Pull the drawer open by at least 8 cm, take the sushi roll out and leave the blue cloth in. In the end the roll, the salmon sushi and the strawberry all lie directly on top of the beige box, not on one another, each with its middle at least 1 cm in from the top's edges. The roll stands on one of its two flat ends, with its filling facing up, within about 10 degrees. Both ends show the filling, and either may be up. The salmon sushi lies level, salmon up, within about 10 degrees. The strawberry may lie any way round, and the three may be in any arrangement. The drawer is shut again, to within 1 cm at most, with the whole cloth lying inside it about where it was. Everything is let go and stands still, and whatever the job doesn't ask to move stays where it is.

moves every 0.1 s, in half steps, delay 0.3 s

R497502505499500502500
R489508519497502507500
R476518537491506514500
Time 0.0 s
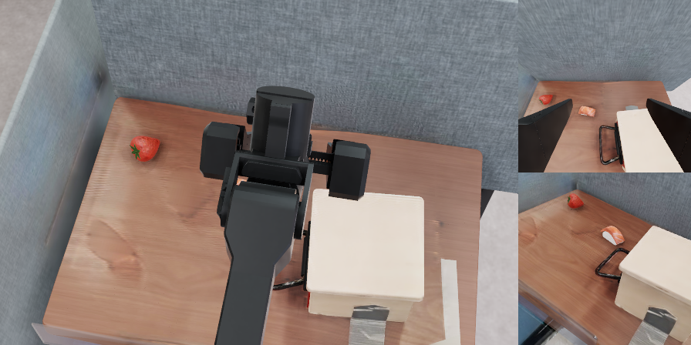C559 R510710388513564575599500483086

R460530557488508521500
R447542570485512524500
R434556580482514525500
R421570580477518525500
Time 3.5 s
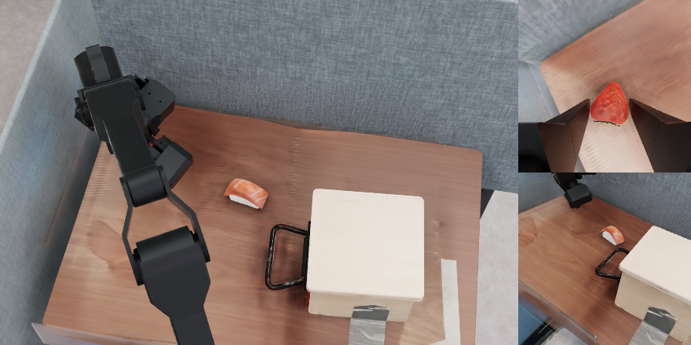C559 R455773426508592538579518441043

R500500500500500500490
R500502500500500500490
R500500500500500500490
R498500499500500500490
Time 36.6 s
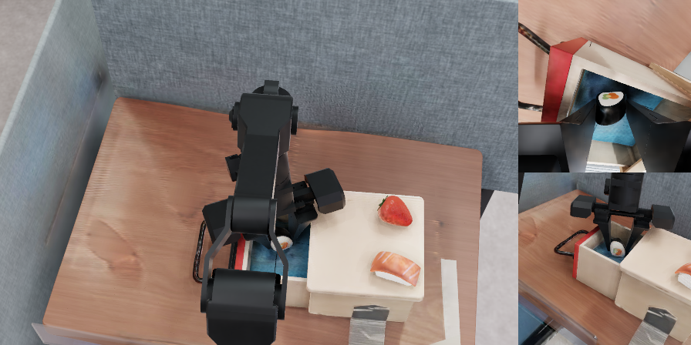C559 R508762380511598482595494530028

R501474498500500500495
R501448498501500498505
R504422495507502499500
R510414493514502498500
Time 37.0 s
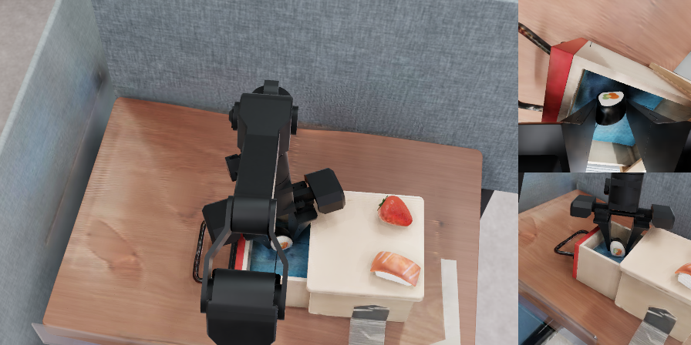C559 R508762380511598483595494530028

R518412489526502497500
R525418485533504496500
R516452490521502499500
R505484498507500499500
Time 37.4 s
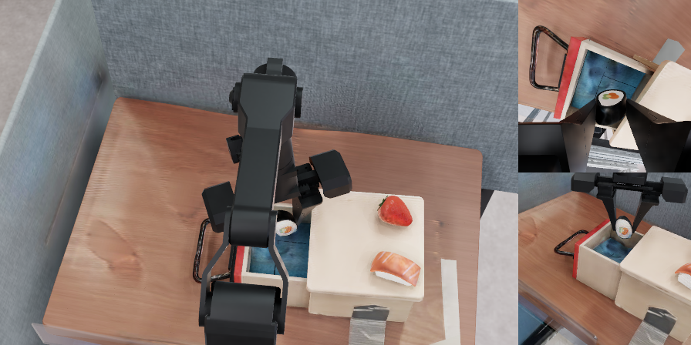C559 R509747379512599489595491529028

R500502500
hold
hold
hold
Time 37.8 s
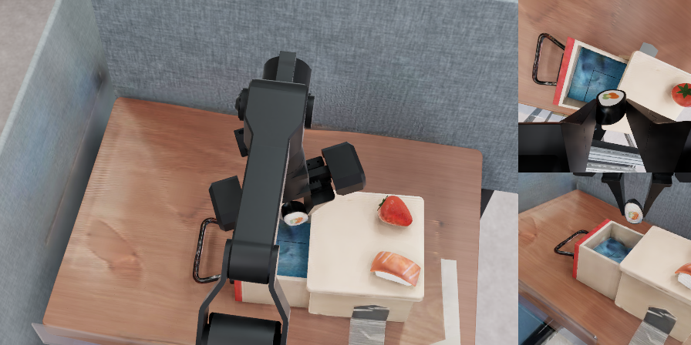C559 R512738377514599501596487526028

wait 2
R503502504504504500500
R506504505511506501500
R509506504517510501500
R510508507522512501500
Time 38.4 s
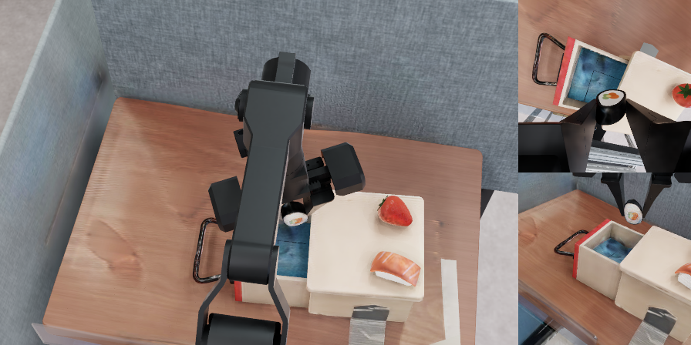C559 R512739377514599502596486526028

R514510509527516499500
R516510508531518499500
R519510507535520501500
R519508507537518502500
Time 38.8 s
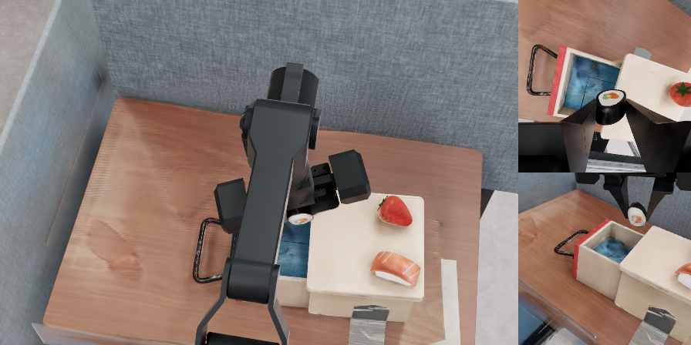C559 R514740378514598513597483518028

R522508506541520502500
R522506501542520500500
R523504498544520501500
R520502494543520502500
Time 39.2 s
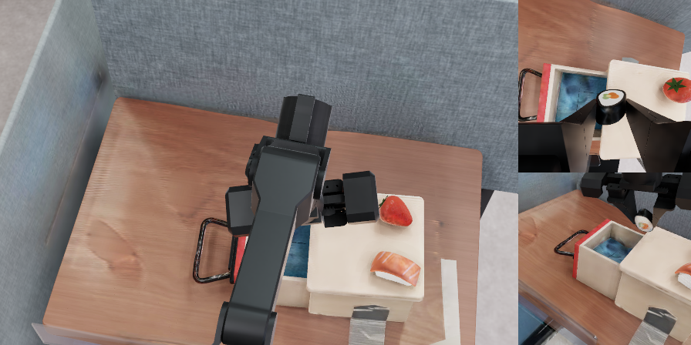C559 R518742380518592534598481500028

R521502492543520502500
R518502489544518501500
R518500486545516499500
R516500481542514500500
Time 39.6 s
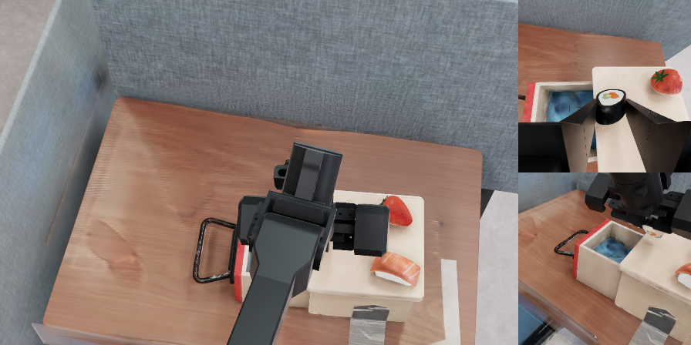C559 R522744379524578557597484481028

R512498479539512501500
R508498477538510500500
R507498479534510498500
R505498480529508498500
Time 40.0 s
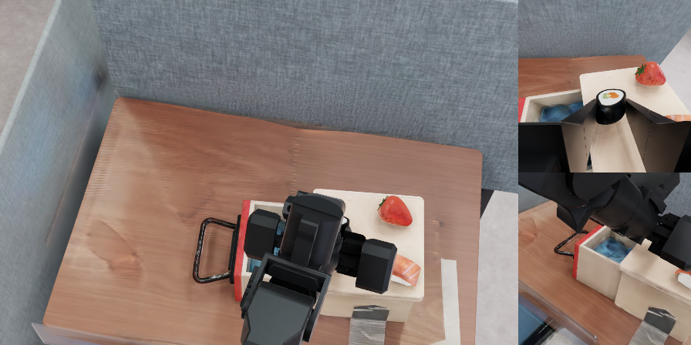C559 R526744376532558575594492466028

R504498482524508500500
R503498484520506500500
R502500486516504499500
R500500491509502500500
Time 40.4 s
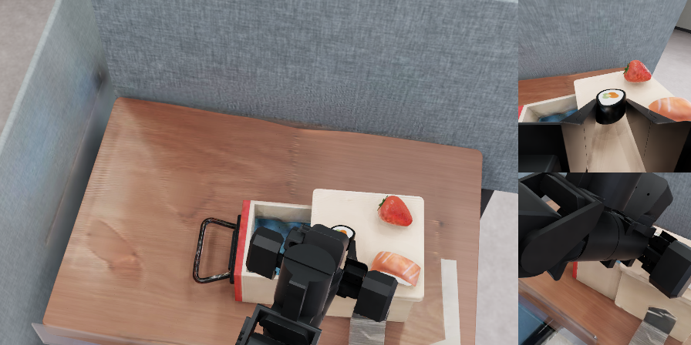C559 R527744372537540584591499459028

hold
hold
hold
hold
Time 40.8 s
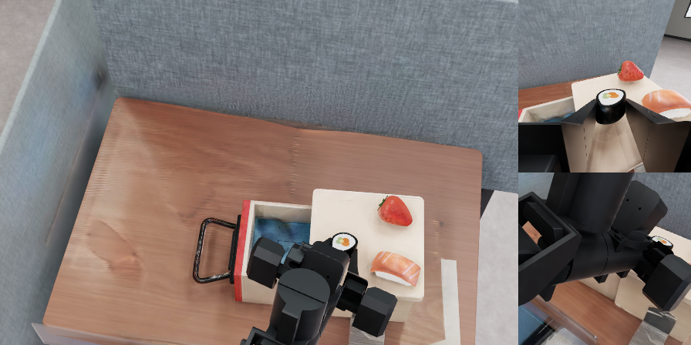C559 R527744369540533586590503457028

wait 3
R499510502
R502522501
R500522500
R500510500500498500524
R500504500500500500524
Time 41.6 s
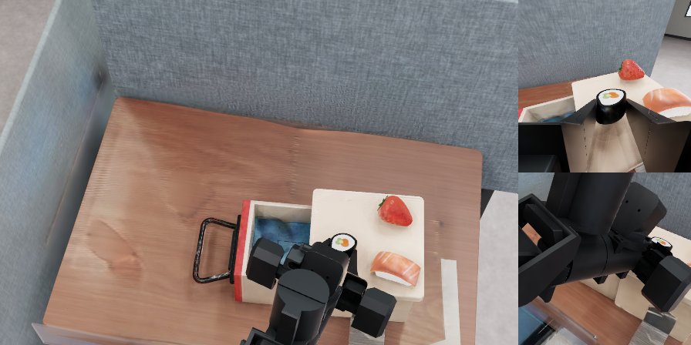C559 R527745370540533586590503457028

R500502500500500500514
hold
hold
hold
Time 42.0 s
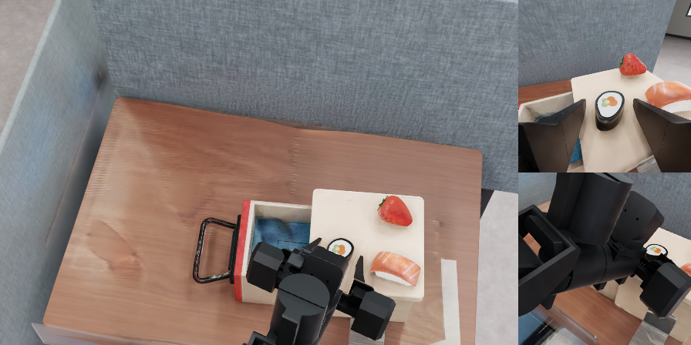C559 R527747370539532586591503458054

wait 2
R487470494497500501500
R477440487496500503500
R452420500489498508500
R431416516484496515500
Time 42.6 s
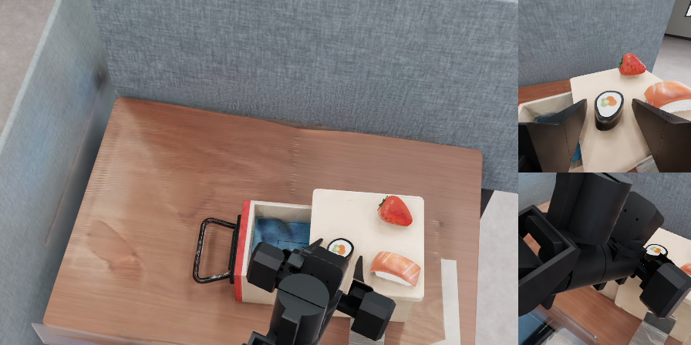C559 R527746370539532586590503458052

R419414522481498518500
R421418523479498517500
R454452514487500509500
R487484505
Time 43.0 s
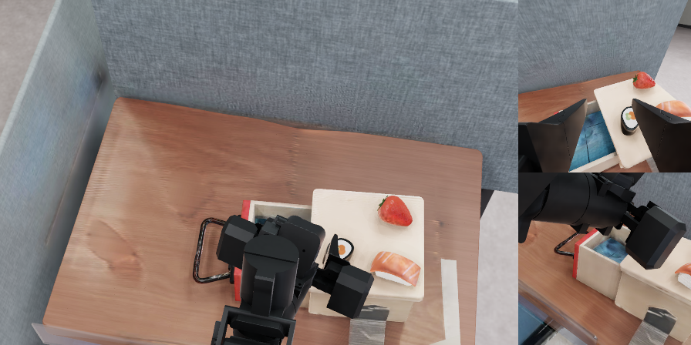C559 R516731371535542584591506459052

hold
hold
hold
R499502502
